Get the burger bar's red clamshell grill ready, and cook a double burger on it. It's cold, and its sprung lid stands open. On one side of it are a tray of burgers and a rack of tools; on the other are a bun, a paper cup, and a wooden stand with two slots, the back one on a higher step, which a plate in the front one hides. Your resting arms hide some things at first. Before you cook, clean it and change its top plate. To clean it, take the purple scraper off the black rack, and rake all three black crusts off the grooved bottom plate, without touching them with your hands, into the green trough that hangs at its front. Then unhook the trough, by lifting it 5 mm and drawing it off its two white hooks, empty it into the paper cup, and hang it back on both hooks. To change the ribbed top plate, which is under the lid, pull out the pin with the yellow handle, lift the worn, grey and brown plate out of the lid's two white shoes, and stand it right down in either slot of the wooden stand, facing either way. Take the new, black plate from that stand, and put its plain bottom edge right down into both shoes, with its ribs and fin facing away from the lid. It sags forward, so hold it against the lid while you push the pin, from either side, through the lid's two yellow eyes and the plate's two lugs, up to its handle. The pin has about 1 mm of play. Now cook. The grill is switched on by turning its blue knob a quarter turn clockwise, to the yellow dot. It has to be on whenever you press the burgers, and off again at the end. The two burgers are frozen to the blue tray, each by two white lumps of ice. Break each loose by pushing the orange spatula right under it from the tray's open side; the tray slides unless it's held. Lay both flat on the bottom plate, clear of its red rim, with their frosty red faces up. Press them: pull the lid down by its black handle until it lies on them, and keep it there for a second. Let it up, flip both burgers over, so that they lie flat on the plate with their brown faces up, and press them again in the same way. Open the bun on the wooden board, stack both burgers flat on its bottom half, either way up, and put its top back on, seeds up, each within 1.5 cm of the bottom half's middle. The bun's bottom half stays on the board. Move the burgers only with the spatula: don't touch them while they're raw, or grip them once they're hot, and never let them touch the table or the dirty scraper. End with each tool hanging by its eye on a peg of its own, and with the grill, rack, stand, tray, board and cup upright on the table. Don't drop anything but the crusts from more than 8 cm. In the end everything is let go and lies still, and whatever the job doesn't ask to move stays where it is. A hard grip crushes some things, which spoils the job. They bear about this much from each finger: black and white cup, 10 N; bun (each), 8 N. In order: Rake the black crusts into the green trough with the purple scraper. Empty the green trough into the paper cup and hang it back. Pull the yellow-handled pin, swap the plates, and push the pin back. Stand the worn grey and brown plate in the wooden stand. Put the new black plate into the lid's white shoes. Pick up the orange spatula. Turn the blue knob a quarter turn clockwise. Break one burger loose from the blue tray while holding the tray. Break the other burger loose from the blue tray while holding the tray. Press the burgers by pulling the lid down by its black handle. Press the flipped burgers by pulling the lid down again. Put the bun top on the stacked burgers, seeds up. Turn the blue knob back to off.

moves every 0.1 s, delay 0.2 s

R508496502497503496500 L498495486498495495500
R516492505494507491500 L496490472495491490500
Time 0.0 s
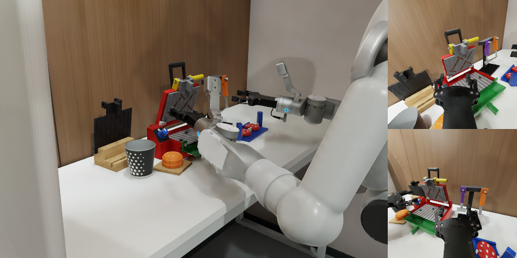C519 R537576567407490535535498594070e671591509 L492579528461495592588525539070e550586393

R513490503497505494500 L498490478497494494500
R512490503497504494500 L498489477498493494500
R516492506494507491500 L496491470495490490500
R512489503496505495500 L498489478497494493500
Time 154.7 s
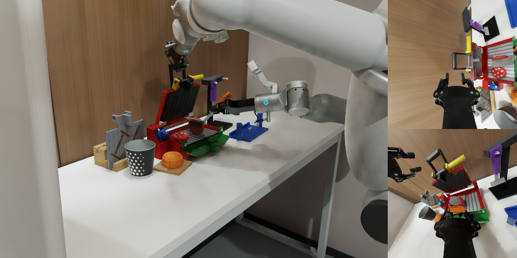C519 R517582539412525541547553570016e652587521 L485543540477544587537587466038e513499405

R510504492507500494490
R508501472509501491490
R504499464507499492490
R501499465508499492490
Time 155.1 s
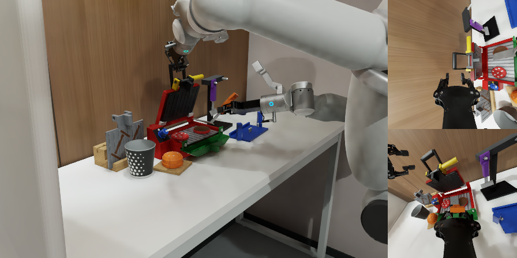C519 R522584540415527544552544573016e655586522 L485543540477544587537587466038e513499405

R500501465510500491490
R498500471507500493490
R492504478507500493490
R489508482509501492490
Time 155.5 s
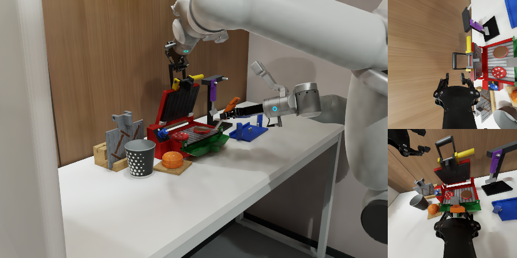C519 R523584527418533548557528577016e649587518 L485543540477544587537587466038e513499405

R489508483508500493490e481502481
R489507489506500494490e485502482
R490508493504501495490
R492506495504501497490
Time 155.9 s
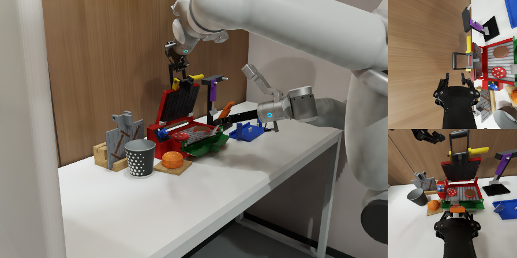C519 R519586520422535552559513579016e641588513 L485543540477544587537587466038e513499405

R493504495504500497490
R495504496503500497490
R495503497503500498490e494501489
R495504497503501497490e494501488
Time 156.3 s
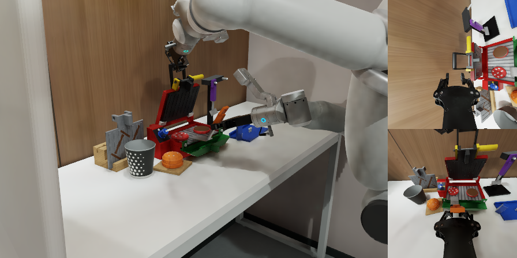C519 R516589518425536555561506579016e636587510 L485543540477544587537587466038e513499405

R495506496502501497490
R496503497
R499501499
hold
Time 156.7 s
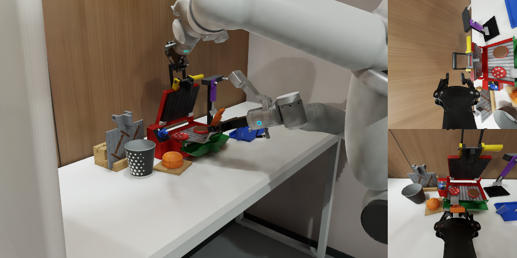C519 R513590517426537557562502579016e634587507 L485543540477544587537587466038e513499405

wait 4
R498503502
R495505504
R490505508
R486502511
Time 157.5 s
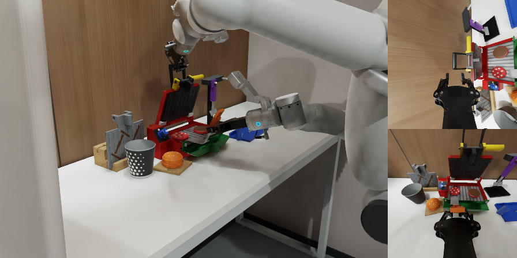C519 R513591518426537557562501579016e633587507 L485543540477544587537587466038e513499405

R485499512
R485499512
R484499512
R484500512
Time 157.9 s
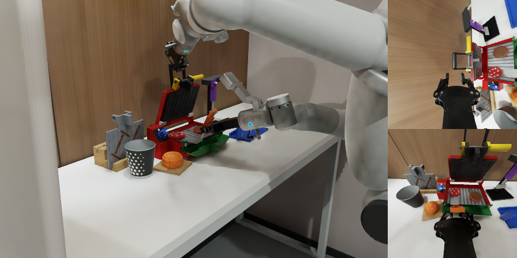C519 R507591522426537557561501579016e630585508 L485543540477544587537587466038e513499405

R485500511
R488500510
R490499507e491491510
R494499504e493492510
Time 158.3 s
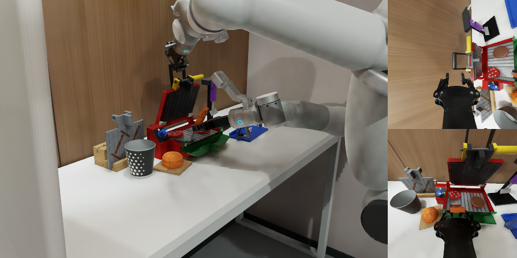C519 R502592526426537557561501579016e626583510 L485543540477544587537587466038e513499405

R496499505
R495501505
R494501505
R494500504
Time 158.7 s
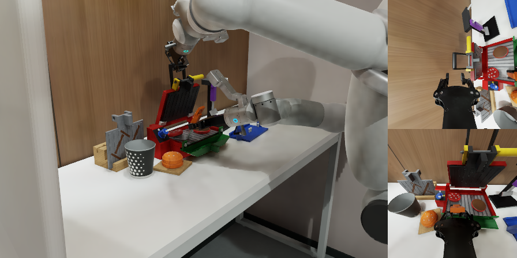C519 R499591528426537557562501579016e623580513 L485543540477544587537587466038e513499405

R494499504e494492508
R495500503e494492509
R498499503
hold
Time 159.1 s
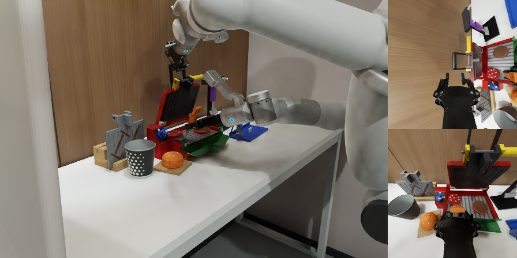C519 R497591530426537557561502579016e622579514 L485543540477544587537587466038e513499405

hold
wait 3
R505496496503500503490
R510491492506500507490 L501500501
R516495499505499504490 L502500502
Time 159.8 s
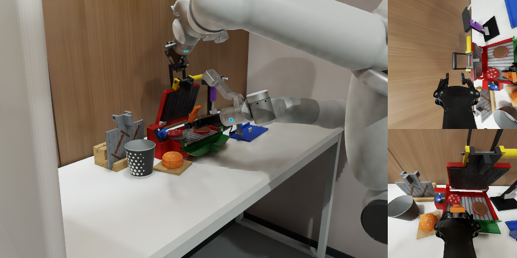C519 R497591530426535557562501579016e622578515 L485543540477544587537587466038e513499405

R520500510504499499490 L502500502
R521501517504500497490 L503500502
R521500516504500497490 L503500503
R521500516504500497490 L503500503
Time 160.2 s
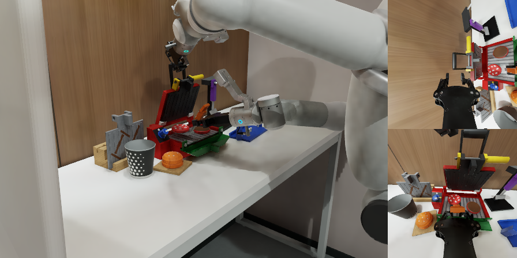C519 R503589532425529559561497579016e628580519 L485543540477544587537586466038e513499405

R521500516503500497490 L503500503
R512500510508500494490 L502500502
R504498503514500490490 L502500503
R501498500516500489490 L502500503
